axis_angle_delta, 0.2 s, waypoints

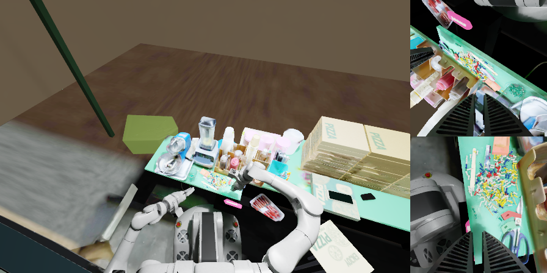R 517 -171 103, 13 22 -97, 89 -46 2, 15. L 483 115 160, 66 -54 -52, 16 78 -61, 14. Camera -47 35 1247, 68 -1 -73, -1 -100 1

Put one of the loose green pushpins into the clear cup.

right position: 0.4 0.1 0.0; rotation: -0.54 0.14 0.83 1.1
left position: 0.0 0.0 0.0; rotation: 0.67 0.64 0.37 0.1; gripper: 1.5
